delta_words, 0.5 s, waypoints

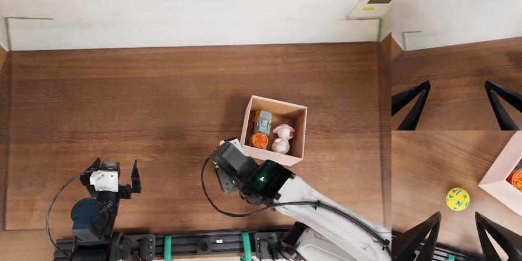R 104 688 137, -11 94 31, 94 0 35, 62. L -220 636 150, 0 30 95, 99 10 -3, 99. Camera 794, 0 93 36, 100 0 0

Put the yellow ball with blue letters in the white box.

R right 3 down 35 away 9 tipnear 1 tipright 1 open 34
